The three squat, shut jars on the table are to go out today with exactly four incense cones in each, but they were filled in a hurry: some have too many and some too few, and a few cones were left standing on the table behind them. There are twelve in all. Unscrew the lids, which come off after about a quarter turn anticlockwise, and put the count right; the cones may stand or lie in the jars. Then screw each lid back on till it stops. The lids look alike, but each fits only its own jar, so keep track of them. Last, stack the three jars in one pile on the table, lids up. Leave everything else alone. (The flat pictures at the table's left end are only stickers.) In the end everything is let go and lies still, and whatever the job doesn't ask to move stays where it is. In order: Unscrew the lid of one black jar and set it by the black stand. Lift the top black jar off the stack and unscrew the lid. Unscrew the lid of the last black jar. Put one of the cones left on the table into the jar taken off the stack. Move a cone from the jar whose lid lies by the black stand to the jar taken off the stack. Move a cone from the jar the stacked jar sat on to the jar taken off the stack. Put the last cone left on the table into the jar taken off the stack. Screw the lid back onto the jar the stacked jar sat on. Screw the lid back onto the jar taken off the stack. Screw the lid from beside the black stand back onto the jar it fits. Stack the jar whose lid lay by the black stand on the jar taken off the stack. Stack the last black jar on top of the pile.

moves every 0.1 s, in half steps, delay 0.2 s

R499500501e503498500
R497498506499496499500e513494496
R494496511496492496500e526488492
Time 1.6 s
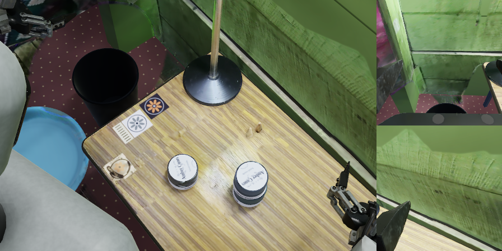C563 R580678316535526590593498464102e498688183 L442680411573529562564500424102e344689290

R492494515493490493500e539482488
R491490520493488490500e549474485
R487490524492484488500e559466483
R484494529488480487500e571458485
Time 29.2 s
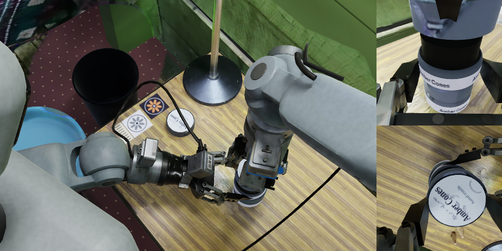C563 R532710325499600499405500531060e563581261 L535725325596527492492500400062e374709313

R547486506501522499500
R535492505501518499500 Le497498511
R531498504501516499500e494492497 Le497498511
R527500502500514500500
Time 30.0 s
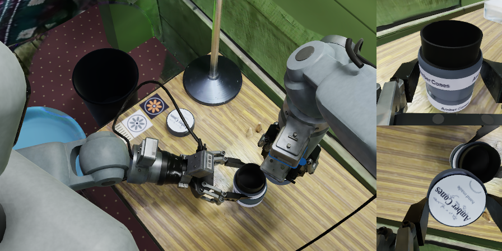C563 R544706326500600500416500555060e561577256 L534726326596528493492500400062e373709314

R518500502501510499500
R513500502
R506498503
hold
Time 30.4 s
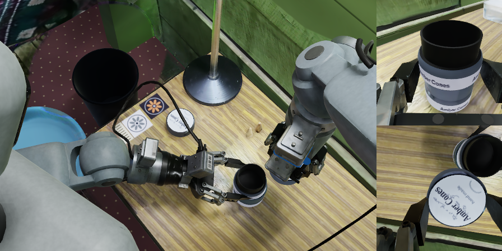C563 R547706326500600500419500559060e562577255 L535726326596528492492500400062e373709315

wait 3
L500496500
L500490500
L476476495
L451464489501502499500
R485502475500508500500 L443474483
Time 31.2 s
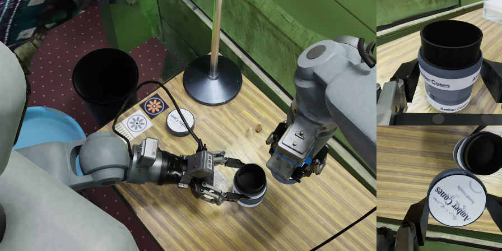C563 R547706326500600500420500560060e562577255 L534725326596528492492499400062e372709315

R472506450500518500500 L448486477
R460508434499520501500 L453494476500502500500
R460518434499518501500 L451506474
R460526436499518501500 L449516472500502500500
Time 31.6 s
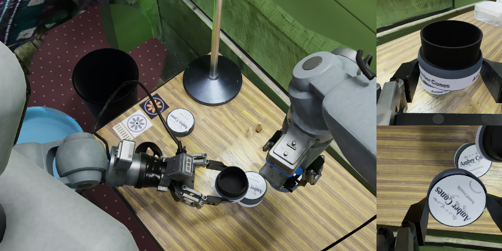C563 R544706321501600501425500567060e561576251 L524721322596528491491500400062e362704313

R465526445497516503500 L458520473
R470538454499516501500 L465530478
R474552458500520500500 L468538481500502500500
R473550460497516503500 L469544482
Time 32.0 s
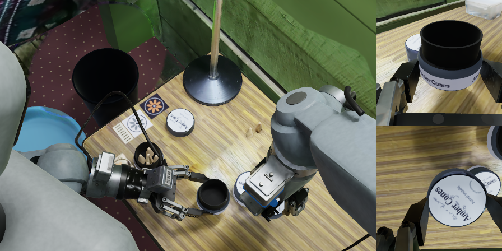C563 R538711311501600501435500576060e562577246 L515724317596527490490500401062e353699312

R477554467497514503500 L479550487
R484564477499518501500 L488552490500502500500
R482566475499518501500 L489558491
R486544483499510501500 L493540493
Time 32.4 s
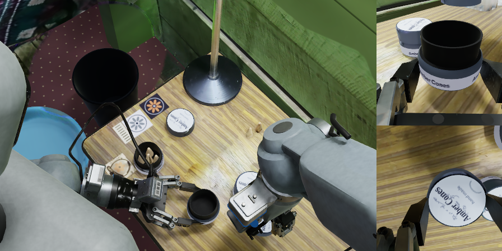C563 R535721305501600501446500584060e565581248 L510732314596527489489500401062e350696310

R489536488499508501500 L497518494
R495536494500508500500
R495534494499508501500
R497528497499508501500
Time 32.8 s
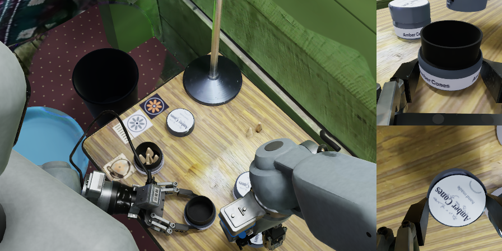C563 R533730302501600500454500589060e568587253 L509738314595528489488500401062e350696310

R497522500500506500500
R497520500500504500500
R496516501501504501500
R497516500
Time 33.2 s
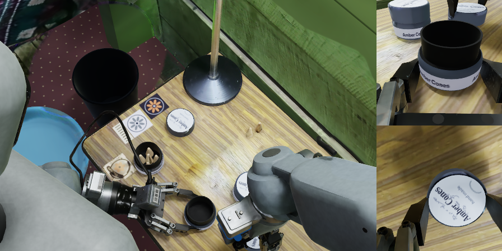C563 R533735302501600499458501591060e569590256 L509738314596528489488500401062e350696310

R497516500500504500500
R499516499
R496508501
R497502503
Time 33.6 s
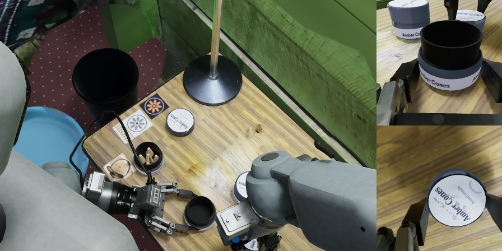C563 R533738301501600500461501592060e570593258 L509738313595528489488500401062e350696310

hold
hold
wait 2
R499500501501500501518 L500500500500502500517
R499500501501502501518 L500500500500502500517
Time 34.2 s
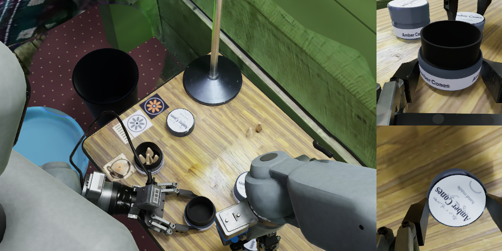C563 R533739302501600500461501592060e570593258 L509738313595528489488500401062e350696310

R499500499500500500514 L500500503500500500513
R501500499
hold
hold
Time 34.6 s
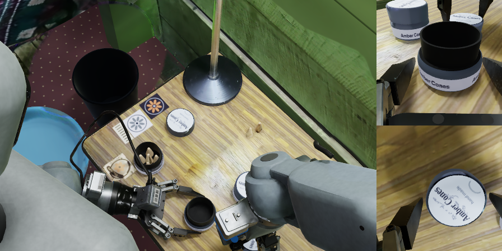C563 R532739302501600500461500592077e570593258 L509738313595527488488500401077e349696310

hold
R499482499 L472492505
R499462499 L443482510
R499462501 L443482507
R500452511500516500500 L473452506500512500500
R499438520500532500500 L494426505500526500500
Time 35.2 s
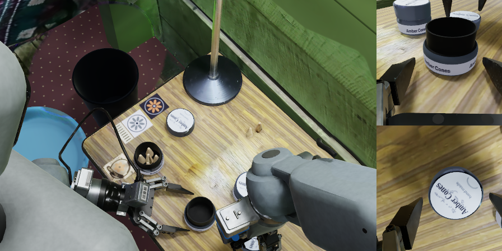C563 R533734302501600500461500592077e569590255 L501736315595528488488500401077e345691314

R500442547503534500500 L519418523503528497500
R500458561503532500500 L533434529503524497500
R505478572501534499500 L548456537503524497500
R502492575501534499500 L558472541503526497500
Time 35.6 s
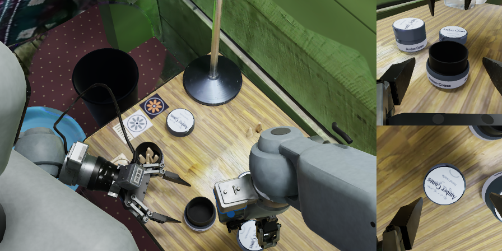C563 R532725307500600499481501598077e568587252 L502725316592528473472498404077e345689323

R503498552501522499500 L546488534501518499500
R501502548500520500500 L546504534501518499500
R498504551500524500500 L553516530500524500500
R501504557501524499500e488500552 L561516542501524501500
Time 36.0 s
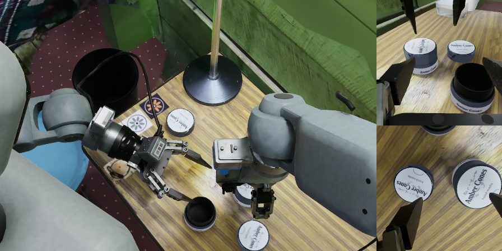C563 R532723318500600499501501600077e568588259 L510720323587527459457500410077e358696335

R500504533500514500500e486490535 L554526537501522501500
R504502513 L544534530500520500500e585518535
L535536522500516500500e573514525
L529530519501512501500
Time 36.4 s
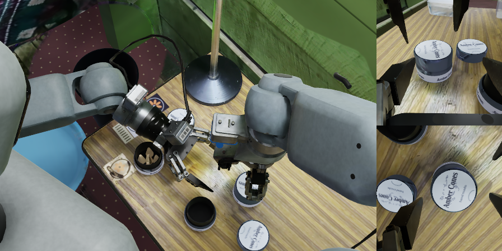C563 R532723326500600499514501599077e566588266 L521724329579527445442500418077e374700345

Re488484508 L518528510501512501500
Re486480511 L511524506500510500500
R503498500 L508524503499508501500
R500500500 L506520500500506503500
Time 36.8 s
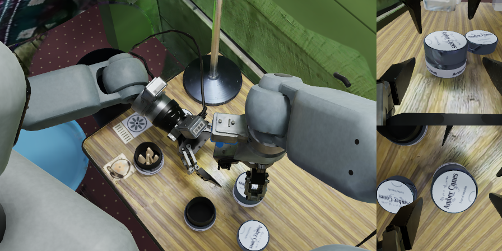C563 R532724326500600499514501599077e565587267 L525729332573527438435501424077e385702349

L506516500501506501500
Re487482509 L504516499500508500500
Re484478512 L506516500500506500500
L506514500500504500500
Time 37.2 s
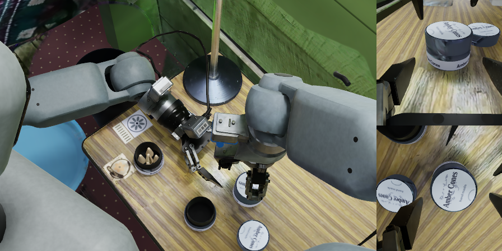C563 R532724326500600499514501599077e565586268 L526733332570528435432500427077e389702350

L503508497
L502504496
L499500496
L499500496
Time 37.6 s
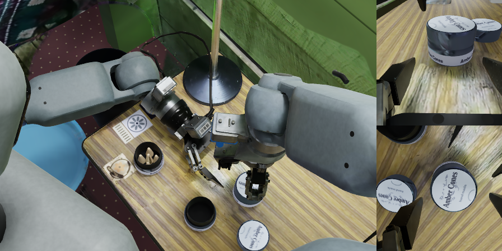C563 R532724326500600499514501599077e563584269 L527735333569527433431500428077e392702351

hold
hold
hold
hold
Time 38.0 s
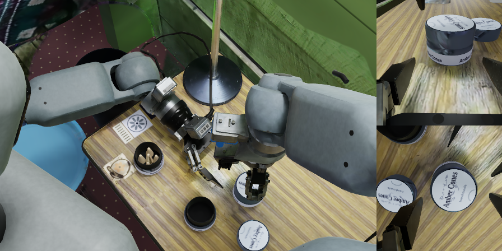C563 R532724326500600499514501599077e563584270 L527735333569528433430500428077e392702351

R501526499 L512502486
R503546497 L519506477
R502552493 L521506475
R502536496 L513508485
R503518497e491498517 L513510485
R503506500e488488514 L513512485
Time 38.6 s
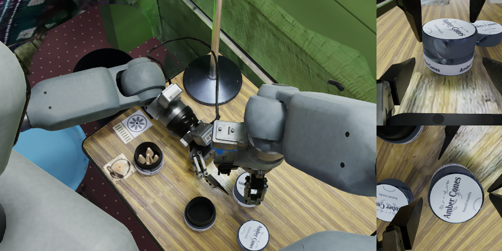C563 R532732326500600499514501599077e564588274 L530735328569527433430501429077e395703350

L513510485
L512510489
L512508492
L510508493
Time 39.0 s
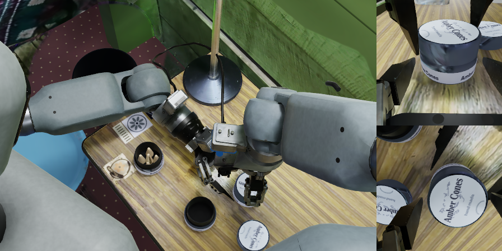C563 R533732326500600499514501599077e563587276 L533737325569527433430501429077e396704349

Re490488507 L510508493
Re488486508 L510508493
L507506496
L503504500
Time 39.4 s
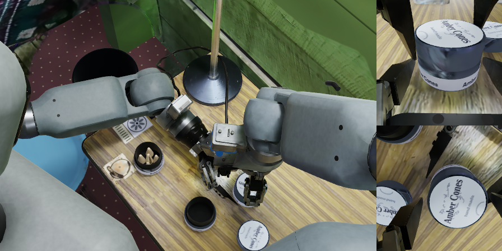C563 R533732326500600499514501599077e562587276 L535738323569527432430500429077e398704348

L500504503
L500502503
L500502503
L500502503
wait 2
R500500500501500501494 L500502503500500500494
R500500500500500500494 L499502501500500500494
R501500499500500500487 L500502500500500500487
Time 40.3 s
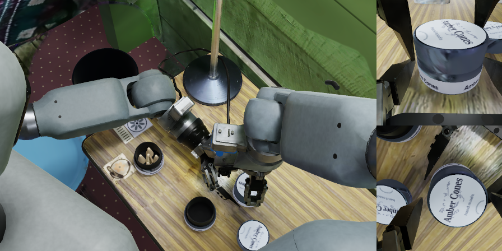C563 R533732326500600499514501599076e561586277 L535738323569527433430500429077e399705348

R501500499500500500487 L500502500500500500487
R499500499500500500487 L500502500500500500487
R499500499500500500487 L500502500500500500487
R500500500500500500487 L500502500500500500487
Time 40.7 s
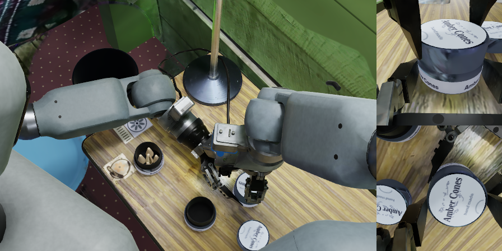C563 R533732326500600499514501599062e561586277 L535738323569527433430500429063e399705348

R500500500500500500487 L500500500500500500494
R500500500500500500494 L500500500499500501494
R500500500500500500494 L500500500499500501494
R500500500500490500494 L500502500500500500504
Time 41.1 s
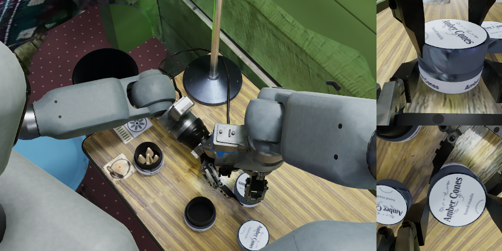C563 R533732326500600499514501599060e561586277 L535738323569527433430500429062e399705348

R500500500500482500504
R500500500500468500500
R500500500500458500500
R500500500500454500500
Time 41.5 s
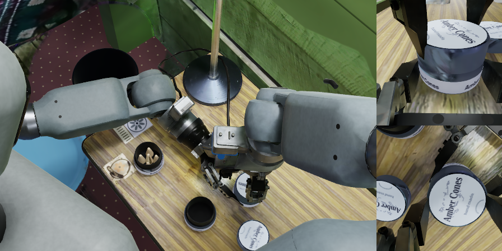C563 R533732326500600499504501600060e560585277 L535738323569527433430500429062e399705348

R499500499500454500500
R500500497500454500500
R500500497500452500500
R500500497500452500500
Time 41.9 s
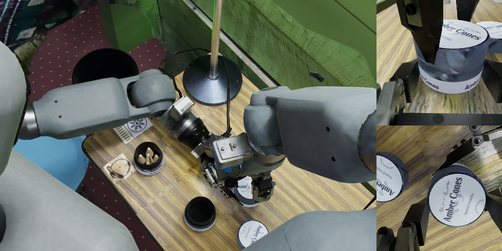C563 R533732326500600500467500595060e557582280 L535738323569527433430500429062e399705348

R499500499500452500500
R500500497500454500500
R500500497500454500500
R500500497497452500500 Le498494510
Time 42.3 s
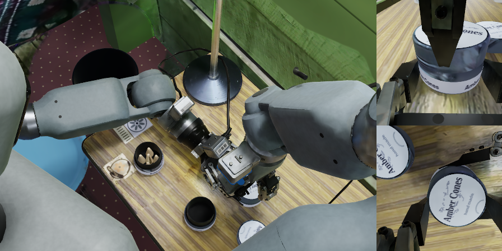C563 R533732326500600501440500580060e555581282 L535738323569527433430500429062e399705348

R500500497497452500500 Le498494510
R500500500500454500500
R500500500500454500500
R499500499500456500500
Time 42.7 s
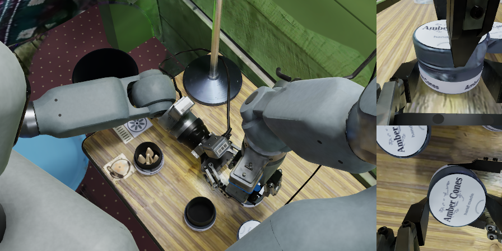C563 R533732326501600500414500550060e554580283 L535738323569527433430500429062e398704349

R499500499500460500500e507504493
R500472497500478500500e501486477
R499446499
R508440503
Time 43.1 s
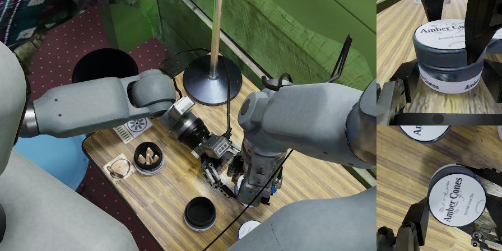C563 R533731326501600501404500527060e554579282 L535738323569527433430500429062e398704349

R515448508
R529460516
R540470522
R532484517e486486502
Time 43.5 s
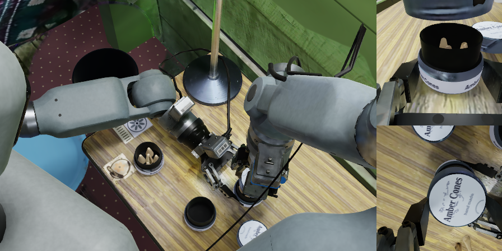C563 R535721326500600500403500525060e552573276 L535738323569527433430500429062e398704349

R528494515e483488514
R529500514
R532500514
R524500511
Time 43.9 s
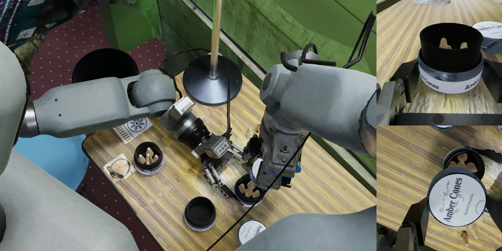C563 R540718329500600501403500526060e550571276 L535738323569527433430500429062e398704349

R520500509e490496512
R517500506e487494515
R520500506
R520500509
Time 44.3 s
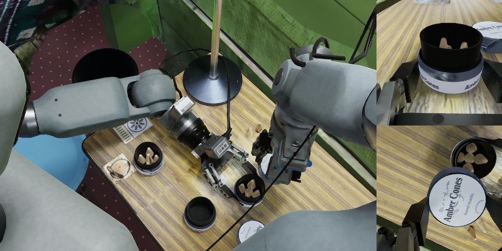C563 R544719331500600501403500526060e550571277 L535738323569527433430500429062e398704349

R515500508
R511500503
R506500500e488494511
Re488494511
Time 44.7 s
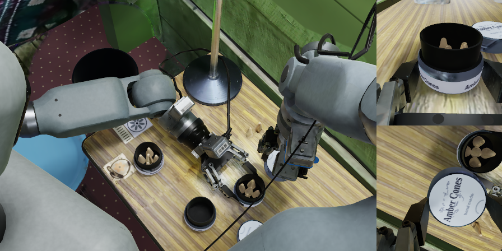C563 R547718332501600501403500526060e549571278 L535738323569527433430500429062e398704349

R504500502
hold
hold
hold
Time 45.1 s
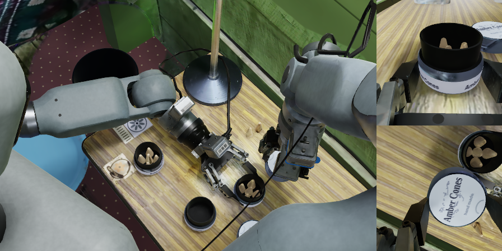C563 R547719332500600501403500526060e548570279 L535738323569527433430500429062e398704349

hold
R504500519500516500500
R507502534500532500500
R513512540499538499500
R513524534499538499500
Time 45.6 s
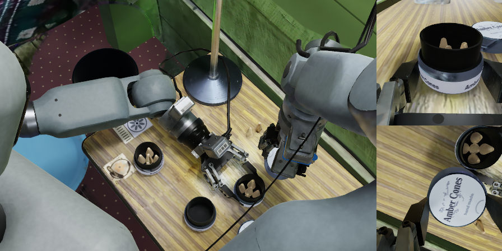C563 R547719336500600501407500537060e547571282 L535738323569527433430500429062e398704349

R511536526499538499500e519536523
R508542517500538500500e534544512
R498546513501538501500
R498544510500536500500
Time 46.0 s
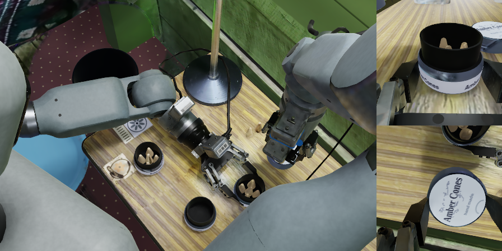C563 R549724341501600500419501559060e547575288 L535738323569527433430500429062e398704349

R500542506500534500500e525540509
R501536501500528500500e531540498
R496528501500522503500
R496514504500512500500
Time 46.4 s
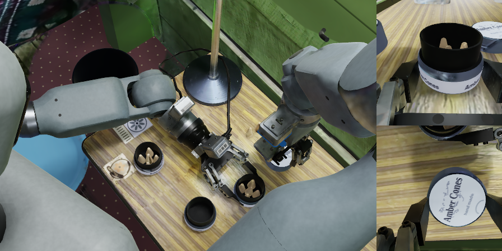C563 R550732342501600500437501578060e551582290 L535738323569527433430500429062e398704349

R500512503500510500500
R497514503500512500500e519522494
R499516501500514500500e522526491
R494516503501512501500
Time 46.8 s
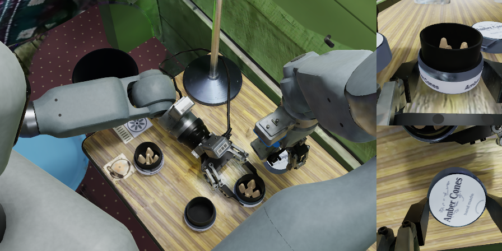C563 R550736343501600500446501584060e554586290 L535738323569527433430500429062e398704349

R497514503500512500500
R497514503500512500500
R497508503
Re507506496
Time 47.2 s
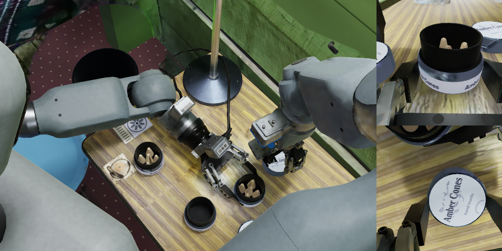C563 R550739343501600500454501589060e556590290 L535738323569527433430500429062e398704349

Re506506495
hold
hold
hold
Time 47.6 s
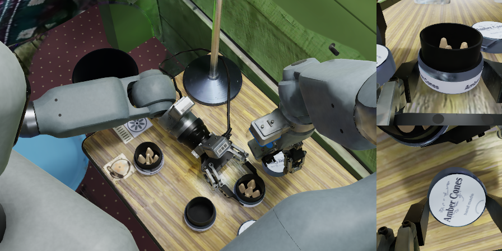C563 R550739343501600500456501590060e557591290 L535738323569527433430500429062e398704349

R499500501500500500518
R499500501500500500518
R500500500500500500514
R500498500500500500505
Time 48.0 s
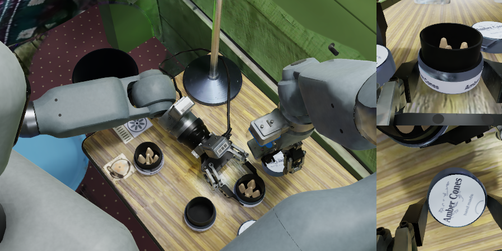C563 R549740343501600500456500590073e557591290 L535738323569527433430500429062e398704349

hold
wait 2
R500474500
R500448500
R500458503
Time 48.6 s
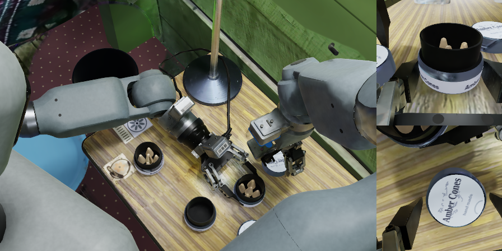C563 R549739343501600500456501590077e557591289 L535738323569527433430500429062e398704349

R500484503
R497500497
hold
hold
